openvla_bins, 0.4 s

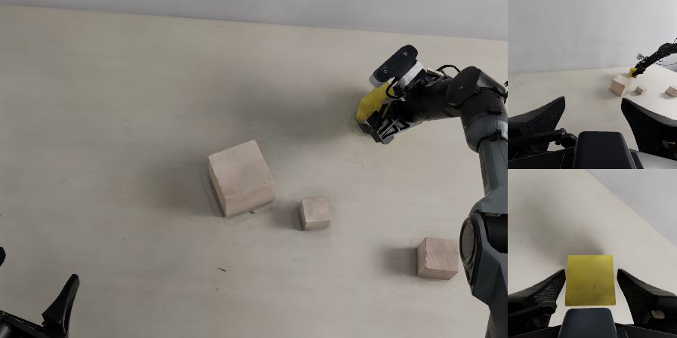R 220 -102 1048, -38 0 92, 71 -63 30, 92. L -273 129 765, 33 -71 63, 94 30 -16, 99. Camera 944, 0 -42 -91

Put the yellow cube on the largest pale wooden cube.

128 128 128 128 128 128 132 128 128 128 128 128 128 254
